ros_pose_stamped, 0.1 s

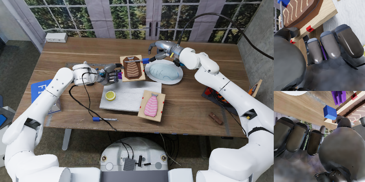R 639 -92 252, 5 49 -87, -100 7 -2, 35, tips -58 -137 237, -56 -182 236, -25 -143 134, -4 -144 128, 9 -151 122. L 604 55 195, 27 -96 -9, -3 9 -100, 8, tips -76 150 218, -74 165 219, -40 140 131, -21 144 128, -4 149 121. Camera -2 -2 986, 50 -2 -86, -1 -100 1
right_pose: {position: {x: 0.6387, y: -0.0922, z: 0.2517}, orientation: {x: -0.663, y: 0.705, z: 0.167, w: 0.191}}
right_gripper: {position: 0.0353}
right_thumb: {thumb_x: -0.0576, thumb_y: -0.1370, thumb_z: 0.2369}
right_index: {index_x: -0.0562, index_y: -0.1824, index_z: 0.2361}
right_middle: {middle_x: -0.0255, middle_y: -0.1434, middle_z: 0.1344}
right_ring: {ring_x: -0.0036, ring_y: -0.1438, ring_z: 0.1277}
right_little: {little_x: 0.0095, little_y: -0.1510, little_z: 0.1218}
left_pose: {position: {x: 0.6041, y: 0.0554, z: 0.1948}, orientation: {x: -0.103, y: 0.732, z: -0.668, w: 0.089}}
left_gripper: {position: 0.0080}
left_thumb: {thumb_x: -0.0756, thumb_y: 0.1498, thumb_z: 0.2177}
left_index: {index_x: -0.0744, index_y: 0.1647, index_z: 0.2185}
left_middle: {middle_x: -0.0402, middle_y: 0.1401, middle_z: 0.1312}
left_ring: {ring_x: -0.0207, ring_y: 0.1444, ring_z: 0.1280}
left_little: {little_x: -0.0044, little_y: 0.1488, little_z: 0.1211}

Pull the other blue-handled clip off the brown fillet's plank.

right_pose: {position: {x: 0.6416, y: -0.0897, z: 0.2469}, orientation: {x: -0.673, y: 0.699, z: 0.153, w: 0.187}}
right_gripper: {position: 0.0376}
right_thumb: {thumb_x: -0.0575, thumb_y: -0.1372, thumb_z: 0.2369}
right_index: {index_x: -0.0560, index_y: -0.1822, index_z: 0.2360}
left_pose: {position: {x: 0.6040, y: 0.0556, z: 0.1946}, orientation: {x: -0.103, y: 0.732, z: -0.668, w: 0.089}}
left_gripper: {position: 0.0000}
left_index: {index_x: -0.0748, index_y: 0.1654, index_z: 0.2189}
left_ring: {ring_x: -0.0207, ring_y: 0.1444, ring_z: 0.1281}
left_little: {little_x: -0.0044, little_y: 0.1488, little_z: 0.1210}
